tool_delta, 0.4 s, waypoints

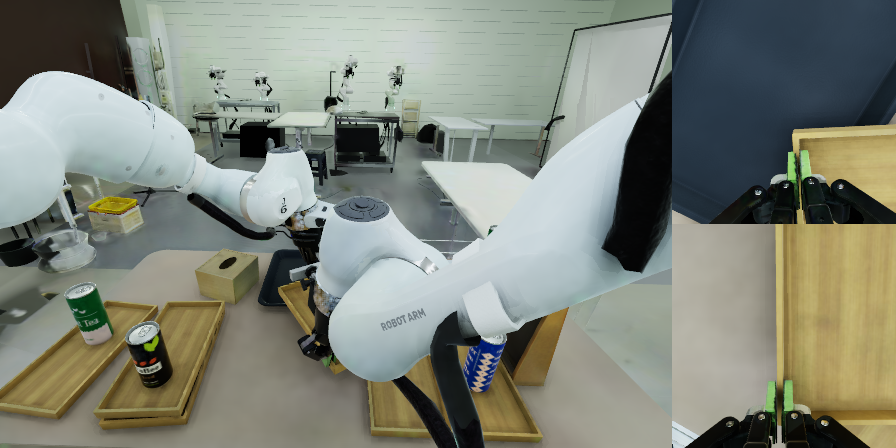R -3 487 414, -11 98 17, 85 0 52, 6. L -42 489 682, 17 98 11, 52 0 -85, 6. Camera 558, 1 44 90, 100 -2 0

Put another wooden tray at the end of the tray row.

R481436502492501537494 L510566506492500537494
